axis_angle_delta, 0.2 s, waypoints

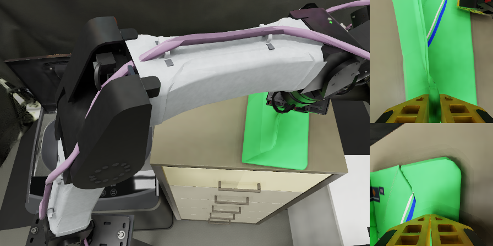R 407 -164 19, 33 52 -79, -14 -80 -59, 0. L 262 -67 136, 46 -11 -88, -23 -97 1, 9. Camera -38 103 573, 47 6 -88, 5 -100 -4

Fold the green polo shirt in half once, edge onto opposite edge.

right position: -0.2 -0.2 0.2; rotation: -0.40 0.79 -0.47 0.5; gripper: 0.1
left position: 0.2 -3.0 -1.0; rotation: -0.17 -0.68 0.71 3.8; gripper: 0.0
